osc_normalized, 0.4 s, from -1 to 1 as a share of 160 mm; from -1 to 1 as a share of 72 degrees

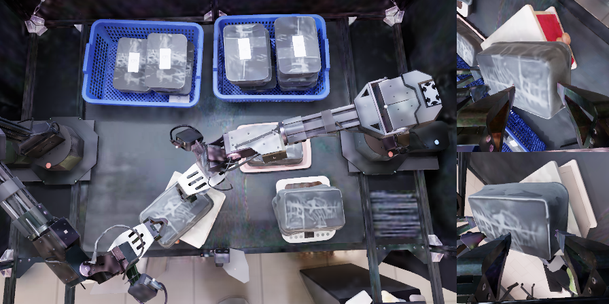R -148 69 169, -31 45 -84, 48 -69 -54, 56. L -234 153 171, 28 -45 -85, -48 70 -53, 55. Camera -208 -14 952, 20 -1 -98, -3 -100 1

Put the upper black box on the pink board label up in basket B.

[0.006, -0.015, -0.008, 0.001, 0.000, 0.004, -0.80, -0.003, 0.022, -0.021, 0.000, 0.000, -0.002, -0.78]
